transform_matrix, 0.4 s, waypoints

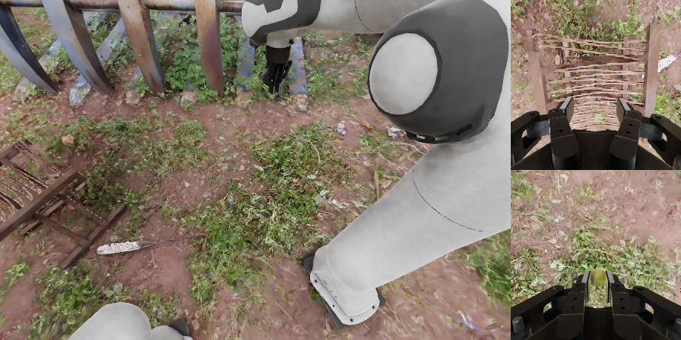R 569 -321 348, 0 0 -100, 33 -94 0, 18. L 558 524 419, 0 0 -100, -83 -56 0, 52. Camera -1 -1 802, 51 -22 -83, -40 -92 0
right matrix: 0.944 0.329 -0.001 0.569 0.329 -0.944 -0.001 -0.321 -0.001 0.001 -1.000 0.348; gripper: 0.018
left matrix: 0.560 -0.828 0.003 0.558 -0.828 -0.560 0.003 0.524 -0.001 -0.005 -1.000 0.419; gripper: 0.052

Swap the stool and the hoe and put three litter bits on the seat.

right matrix: 0.941 0.338 -0.004 0.568 0.338 -0.941 -0.002 -0.321 -0.005 0.001 -1.000 0.347; gripper: 0.000
left matrix: 0.609 -0.793 -0.007 0.593 -0.793 -0.609 -0.003 0.566 -0.002 0.007 -1.000 0.419
